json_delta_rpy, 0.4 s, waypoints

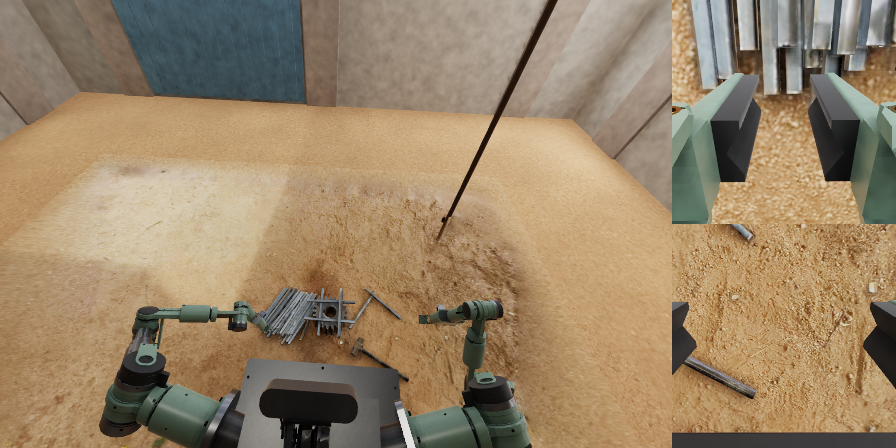R 407 -445 297, 28 1 -96, 1 -100 -1, 75. L 422 322 61, 12 -6 -99, -43 -90 0, 25. Camera -87 -33 1422, 67 2 -74, 6 -100 3

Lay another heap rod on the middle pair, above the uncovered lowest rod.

{"right": {"rotation": {"roll": -0.1, "pitch": 0.0, "yaw": -0.1}}, "left": {"position": {"x": 8.8, "y": -5.1, "z": -27.7}, "rotation": {"roll": 0.5, "pitch": 0.5, "yaw": -0.5}, "grip": 0.34}}
